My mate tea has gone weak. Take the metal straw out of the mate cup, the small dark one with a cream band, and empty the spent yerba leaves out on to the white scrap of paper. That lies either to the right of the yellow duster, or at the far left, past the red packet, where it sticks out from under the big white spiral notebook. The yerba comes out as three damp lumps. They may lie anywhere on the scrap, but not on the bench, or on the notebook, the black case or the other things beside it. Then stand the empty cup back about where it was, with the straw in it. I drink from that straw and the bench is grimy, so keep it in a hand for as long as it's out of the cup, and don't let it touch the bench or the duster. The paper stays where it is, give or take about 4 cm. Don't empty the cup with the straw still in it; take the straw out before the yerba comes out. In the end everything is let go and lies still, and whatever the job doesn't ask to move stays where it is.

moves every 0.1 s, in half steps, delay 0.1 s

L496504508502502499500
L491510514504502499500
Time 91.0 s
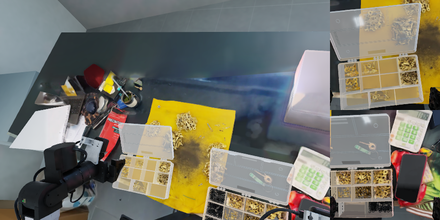C560 R530645231512590542595502469094 L400643275514589544596500471094

L483520530508506497500
L473524545514508495500
L467522559521512492500
L468520568524518489500
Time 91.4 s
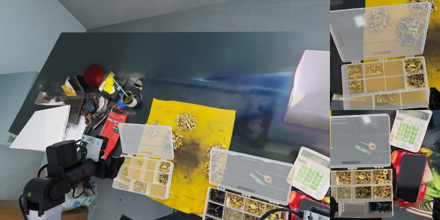C560 R530645231512590542595502469094 L395648280513588545596500472094

L465516573529522489500
L465516578529524489500
L465518578529524489500
L465518578529524489500
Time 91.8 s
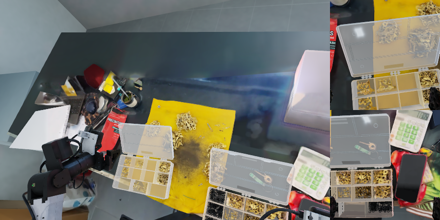C560 R530645231512590542595502469094 L386653289519583552595499468094

L461516576529524489500
L460514574531524487500
L460516574531526487500
L461516571531526487500
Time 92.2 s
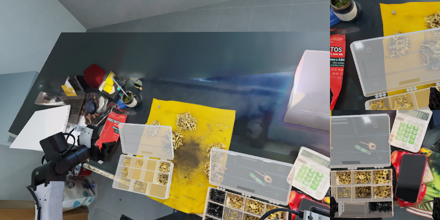C560 R530645231512590542595502469094 L377659299525577559593498462094

L461516571531526487500
L459514570531524487500
L461512571531524487500
L459508572531522487500
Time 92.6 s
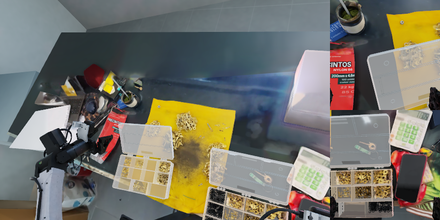C560 R530645231512590542595502469094 L368666308533570563590497456094

L459502575533522488500
L458494578536522488500
L461494578536522488500
L465498578535522487500
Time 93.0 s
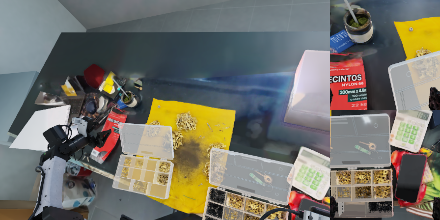C560 R530645231512590542595502469094 L360672319541563566587496450094

L470504577534522485500
L474508576532520486500
L481512576532520486500
L486514575531520485500
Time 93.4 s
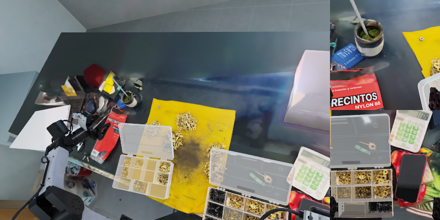C560 R530645231512590542595502469094 L355679330549553569583496445094

L496518575531520485500
L502520573530518483500
L515522568530518483500
L521516562527516483500
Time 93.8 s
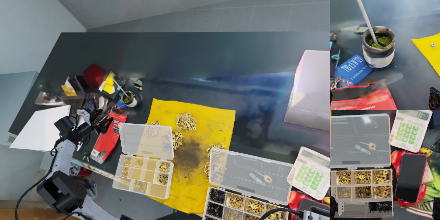C560 R530645231512590542595502469094 L353687340555544571580497440094

L525506551524516485500
L529496546522516486500
L527492540519514489500
L524492532516512488500
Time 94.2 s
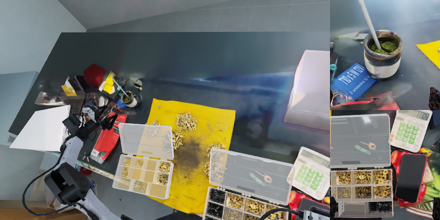C560 R530645231512590542595502469094 L355691346559536572578498437094

L522496526513512488500
L520498520512512489500
L519498519510512490500
L520498517510510490500
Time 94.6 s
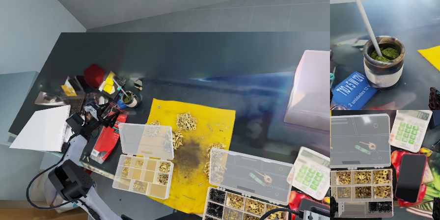C560 R530645231512590542595502469094 L357693349561533572577499436094

L520498517510510490500
L522498516508510491500
L517500510506510491500
L515498507504510492500
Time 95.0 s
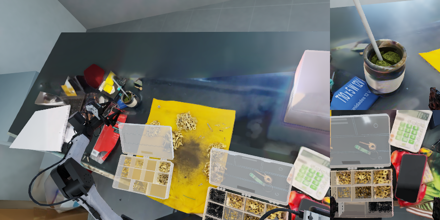C560 R530645231512590542595502469094 L358694351562530572576499435094

L511494504504510492500
L511492504505508494500
L512494503505508494500
L511496502502508493500
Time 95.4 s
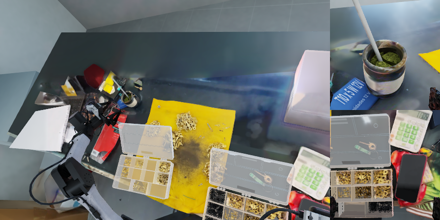C560 R530645231512590542595502469094 L358693352563529572576500435094

L511498502501508494500
L508500501502506496500
L507500500
L503502498
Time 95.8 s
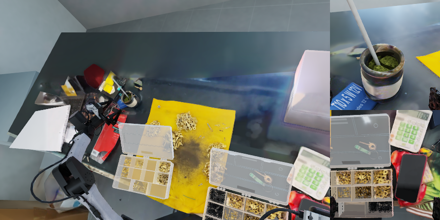C560 R530645231512590542595502469094 L360693352566526571573499432094

hold
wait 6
L504510505
L510518510
L522534523
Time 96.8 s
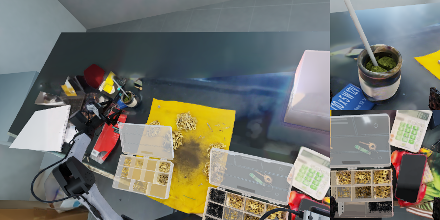C560 R530645231512590542595502469094 L360694352566526570573498432094

L534544532
L539550543
L536544548501496504500
L515520541504492505500
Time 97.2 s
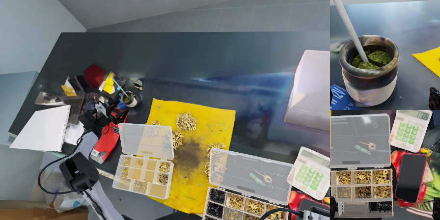C560 R530645231512590542595502469094 L368703356569526567571495429094

L510510540505490506500
L505506541505490506500
L506510542505492506500
L505512534502492506500
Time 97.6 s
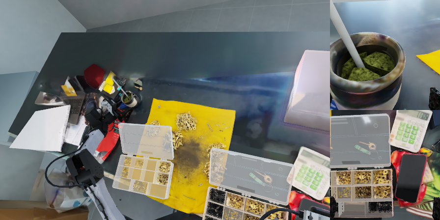C560 R530645231512590542595502469094 L371706360569526568571496430094

L507510527501492504500
L505504526502492506500
L501500529504492505500
L501500529504492505500
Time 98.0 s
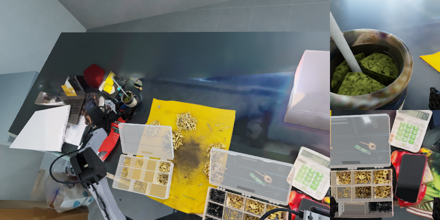C560 R530645231512590542595502469094 L373708363569526568571496430094

L502502526504492505500
L501502524502492506500
L502500526502492506500
L498498521502492506492
